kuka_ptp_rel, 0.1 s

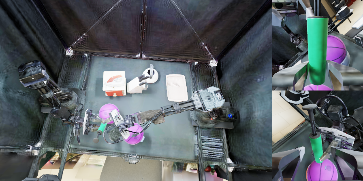R joints 18 23 -17 -9 30 -23, -186 142 254, -18 79 -59, 73 51 46, 51. L joints -62 -6 70 119 71 -118, -160 180 173, -12 -99 -9, -75 14 -64, 24. Camera -296 0 1042, 39 1 -92, 8 -100 2

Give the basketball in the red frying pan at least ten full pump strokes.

R: PTP_REL {A1 0.90, A2 0.79, A3 -1.52, A4 -1.26, A5 -0.45, A6 -0.08}
R: GRIP(51.7)
L: GRIP(0.0)
